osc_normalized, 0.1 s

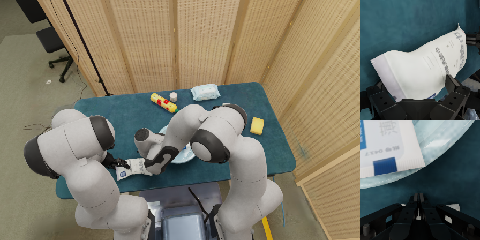R 312 162 23, 1 -1 -100, -99 -17 0, 1. L 276 323 38, -11 -54 -84, -13 -83 55, 85. Camera -134 0 1126, 55 -1 -83, -4 -100 -1

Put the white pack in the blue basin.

[0.000, 0.000, 0.000, 0.000, 0.000, 0.000, 1.00, 0.008, -0.011, 0.051, -0.044, 0.023, 0.019, -1.00]
